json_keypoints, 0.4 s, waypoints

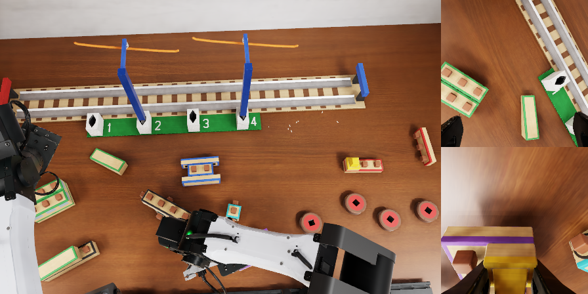R 126 -18 56, 8 -31 -95, 94 34 -3, 31. L 295 382 230, 46 33 -82, 84 -47 28, 82. Camera 29 22 899, 37 -1 -93, -4 -100 0
{"right": {"points": [116.3, 18.5, 169.9, 102.6, -26.8, 56.8, 150.0, -9.5, 55.4]}, "left": {"points": [239.6, 342.1, 328.7, 337.7, 357.9, 244.3, 252.3, 405.5, 215.5]}}

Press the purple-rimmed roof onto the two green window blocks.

{"right": {"points": [123.3, 8.4, 198.1, 127.7, -26.9, 83.1, 147.0, -22.0, 84.0]}, "left": {"points": [264.2, 304.8, 318.0, 374.3, 309.9, 248.0, 296.1, 360.0, 204.0]}}
